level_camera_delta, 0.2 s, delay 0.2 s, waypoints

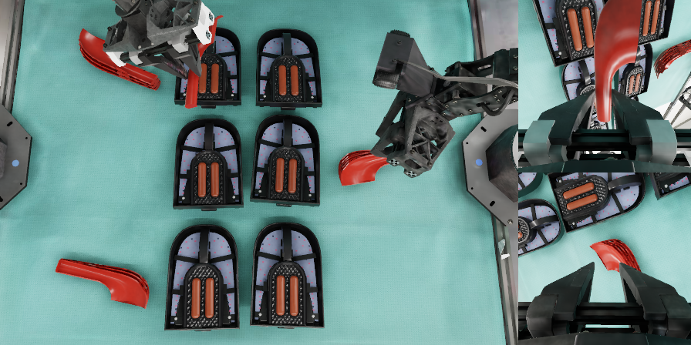R 186 646 200, -44 89 -8, 34 26 90, 29. L -95 629 305, 43 88 -20, 90 -44 1, 19. Camera 791, 1 97 23, 100 -1 0

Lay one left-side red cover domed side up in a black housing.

R534538483534451463518 L481559553495505556481
